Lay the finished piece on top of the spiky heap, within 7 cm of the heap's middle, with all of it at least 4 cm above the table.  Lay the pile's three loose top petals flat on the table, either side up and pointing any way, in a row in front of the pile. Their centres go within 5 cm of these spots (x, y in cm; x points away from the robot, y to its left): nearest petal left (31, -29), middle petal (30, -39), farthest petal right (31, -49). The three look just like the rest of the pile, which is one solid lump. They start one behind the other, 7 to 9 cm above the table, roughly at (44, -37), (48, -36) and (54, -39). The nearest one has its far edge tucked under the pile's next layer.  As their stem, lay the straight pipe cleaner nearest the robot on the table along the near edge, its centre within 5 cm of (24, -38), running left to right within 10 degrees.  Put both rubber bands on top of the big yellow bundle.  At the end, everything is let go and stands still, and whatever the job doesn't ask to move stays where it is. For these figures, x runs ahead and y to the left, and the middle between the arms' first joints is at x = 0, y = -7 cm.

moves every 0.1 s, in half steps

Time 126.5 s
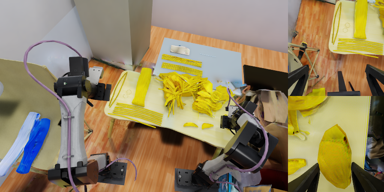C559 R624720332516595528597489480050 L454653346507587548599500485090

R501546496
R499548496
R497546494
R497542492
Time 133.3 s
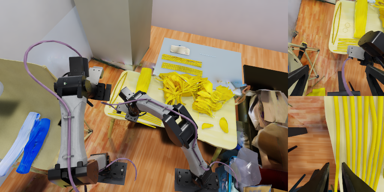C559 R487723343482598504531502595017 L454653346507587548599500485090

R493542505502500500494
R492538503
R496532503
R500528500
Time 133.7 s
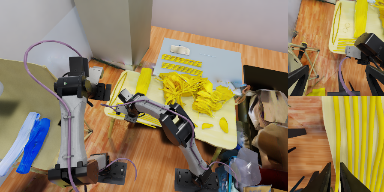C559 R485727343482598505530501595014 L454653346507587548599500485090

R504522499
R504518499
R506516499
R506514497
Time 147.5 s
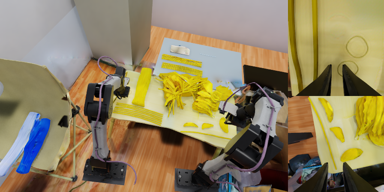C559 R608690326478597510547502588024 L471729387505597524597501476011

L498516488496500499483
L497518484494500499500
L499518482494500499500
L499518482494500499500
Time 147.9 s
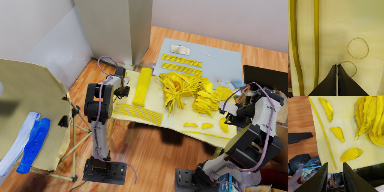C559 R608690326478597510547502588024 L471729388505597525597501476002

L499518482494500499500
L499498482492500499499
L499476482492500499499
L501444482492502499499
L500412486494500499499
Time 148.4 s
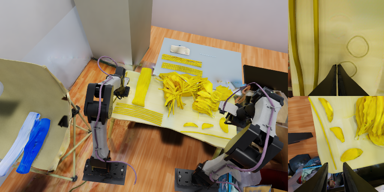C559 R608690326478597510547502588024 L471729386505597522597501476002

L515390492
L530368507
L570384517508502497499
L602410518508500497499
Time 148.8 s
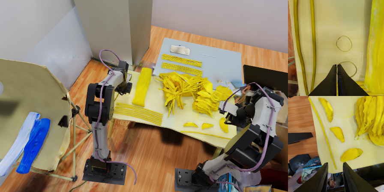C559 R608690326478597510547502588024 L478718387505598520597500475002

L609440513
L601464508
L566492506498494500499
L541502504498492502499
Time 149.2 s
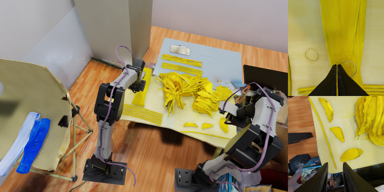C559 R608690326478597510547502588024 L496716388507598521596499472002

L515502506500492502499
L504498512502492502499
L498490514506494499499
L499488516506496499499
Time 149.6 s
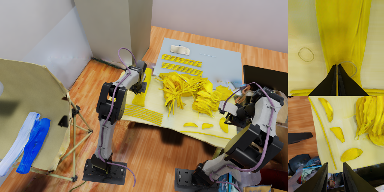C559 R608690326478597510547502588024 L497719387506598519597499475001

L499488516506498499499
L499488516506498499499
L499488516506498499499
L499488516506498499499
L499488516506498499499
L499488516506498499499
L500488514506500499499
L502488514506500499499
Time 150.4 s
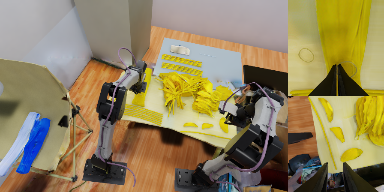C559 R608690326478597510547502588024 L497719388506598519597499475001

L502488512
L501490508
L500492502
L499494496
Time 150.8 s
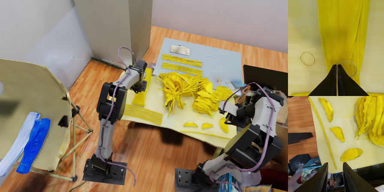C559 R608690326478597510547502588024 L497719390506597522597499475001

L499496494
L499496494
L499496494
L499496494
L499496494
L499496496
L500496498
L500496498
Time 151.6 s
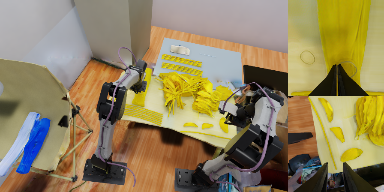C559 R608690326478597510547502588024 L497719389506598521597500475001

L500496500
L500494500
L500496500502500500516
L502496500502500500516
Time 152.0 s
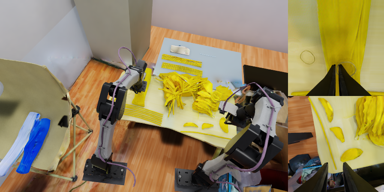C559 R608690326478597510547502588024 L497719389506598521597500475010

L500496500502500500512
L500496500
L500496500
L500496500
L500480500
L500466498
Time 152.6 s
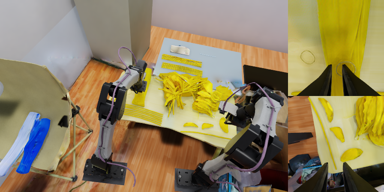C559 R608690326478597510547502588024 L497718389506598521597500475016

L491452497
L484444499
L456458503
L428476504
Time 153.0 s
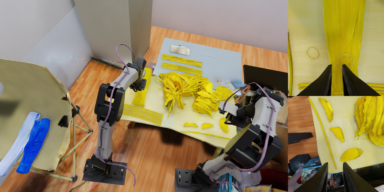C559 R608690326478597510547502588024 L494712389506597523597500476016

L403500503
L397522500
L430540505
L463548512500508498500
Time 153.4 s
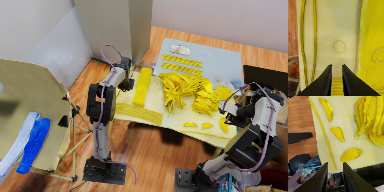C559 R608690326478597510547502588024 L477714389503598521598501480016

L488542516501508496500
L503542516501508496500
L506542509497506496500
L506542501494506499500
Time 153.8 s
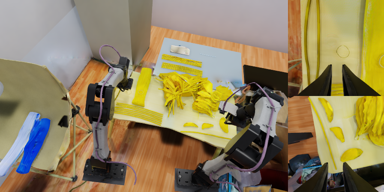C559 R608690326478597510547502588024 L476714392505597525597501477016

L506542497492504499500
L505542495492504499500
L503540495492504499500
L503540495492504499500
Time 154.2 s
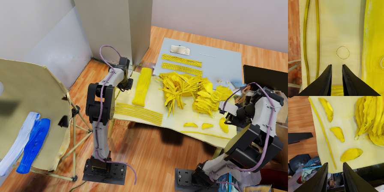C559 R608690326478597510547502588024 L477716392505597525597501476016

L503534493492502499500
L503520495
L502506498
hold
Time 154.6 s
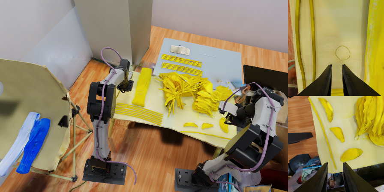C559 R608690326478597510547502588024 L477720391505597522597500476016

hold
hold
L499514504
L497530509
L498544511
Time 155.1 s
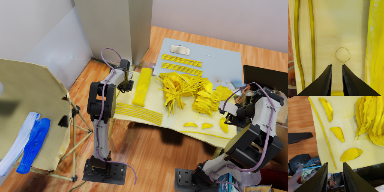C559 R608690326478597510547502588024 L477722392506597522597500475016

L498552511
L498544511
L498534512
L498522512
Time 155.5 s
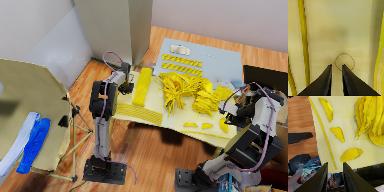C559 R608690326478597510547502588024 L477729393505598521597500475016

L498516511
L497512507
L497510505
L497510505
L497510505
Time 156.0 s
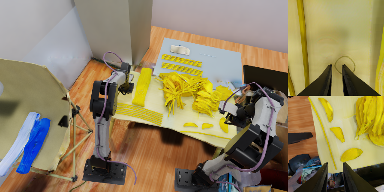C559 R608690326478597510547502588024 L477729394506597522597500475016

L496510503
L496510501
L496510499
L496508499
L496508499
L496510499
L496508499
L496510499
L496510499
L496508499498500500484
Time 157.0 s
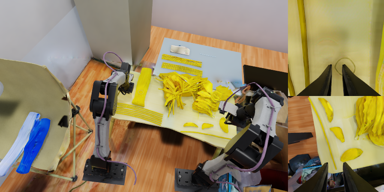C559 R608690326478597510547502588024 L477729394506597523597500475010

L496508499498500500484
L499510496498500498495
L501508494
L501508494
L501508494
L499488494
L499466494
L497434494
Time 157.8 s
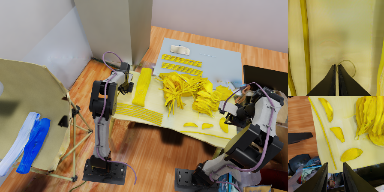C559 R608690326478597510547502588024 L477729394506597522597500476004

L495402497
L514384512
L533376527508500499497
L570400545514500498497
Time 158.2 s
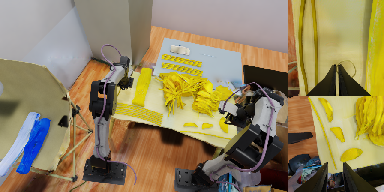C559 R608690326478597510547502588024 L478718398506597523597499476004

L597436551514500498497
L609472547510498498497
L601494538506496499497
L568496530504492499497
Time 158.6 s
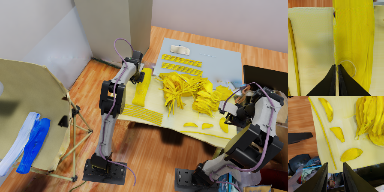C559 R608690326478597510547502588024 L496717406510596527596498471004

L545490527508492501497
L519486519508490501497
L508490513507492503497
L504488514508494501497
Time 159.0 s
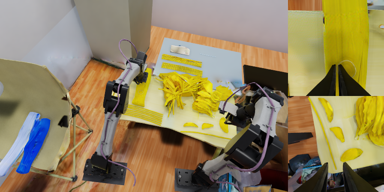C559 R608690326478597510547502588024 L500719408510596528596498473004

L504490514508494501497
L502490514508494501497
L502490512509494503497
L502490512507496503497
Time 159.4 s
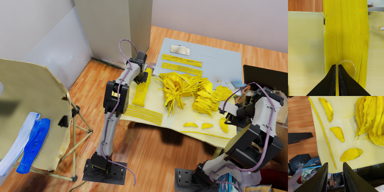C559 R608690326478597510547502588024 L500719408510595528597498474004

L502490510507496503497
L502490510507496503497
L502490510507496503497
L502490510506496501497
L500490510506496501497
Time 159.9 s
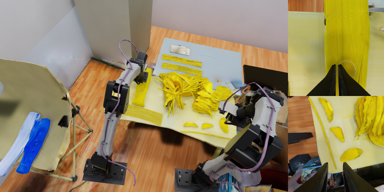C559 R608690326478597510547502588024 L500719409508595529597499475004

L502490510
L501492504
L502496498
L503496493
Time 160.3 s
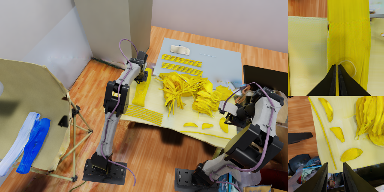C559 R608690326478597510547502588024 L500719410507594532597500477004

L503496493
L503496493
L503496493
L501496494
L501496494
L499496496
L499496496
L500496498
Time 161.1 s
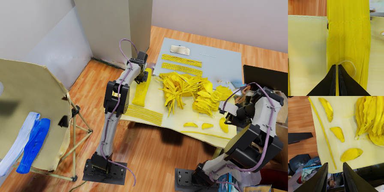C559 R608690326478597510547502588024 L500719410507595531597500477004

L500496498
L500496500
L500496500
L500496500
L500496500
L500496500
L500496500500502500514
L500496500500502500514
L500496502500500500511
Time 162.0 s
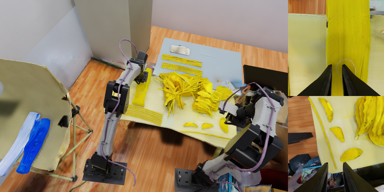C559 R608690326478597510547502588024 L500719409507595530597500476016

L500496502
L501494504
L501494504
L501476504
L501458504
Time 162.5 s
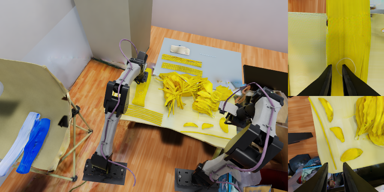C559 R608690326478597510547502588024 L500718409507595530597500476016

L499442494
L495436483
L483434444502500500500
L474426415
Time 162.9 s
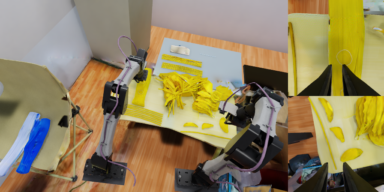C559 R608690326478597510547502588024 L498711404507596529597500476016

L467422398508500499500
L473416409515500495500
L480430428515500495500
L484446440514500496500
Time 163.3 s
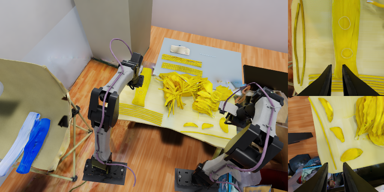C559 R608690326478597510547502588024 L493700388507595530597500476016

L489466459510500496500
L490480465506500499500
L495490485
L499496494
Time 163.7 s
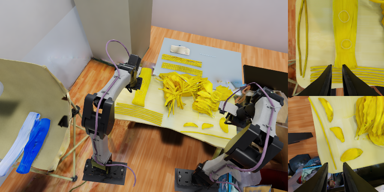C559 R608690326478597510547502588024 L491695381508594533597500476016

hold
hold
hold
L502498502
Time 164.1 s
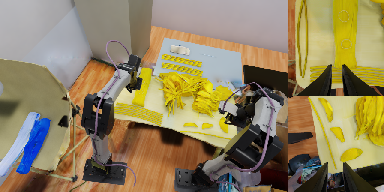C559 R608690326478597510547502588024 L491695381508594533597500476016

L502496502
L502494502
L500496502
hold
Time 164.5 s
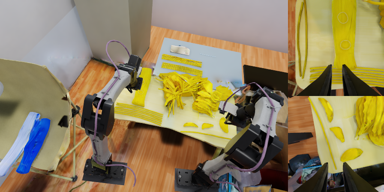C559 R608690326478597510547502588024 L491695381509593534597500475016

hold
hold
hold
R508514513506502501476
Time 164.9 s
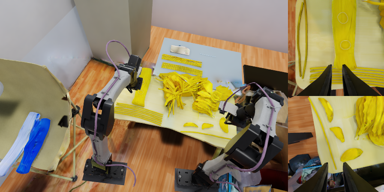C559 R608690326478597510547501588016 L491695381509593534597500475016

R519528527511504504476
R535556553520506511492
R545578576527508520500
R552600597534510525500
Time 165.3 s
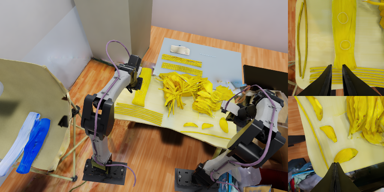C559 R614699331475595517551498586000 L491695381509593534597500476016

R556606610543510528500
R552594611546508523500
R550580607546508521500
R538562595541506516500
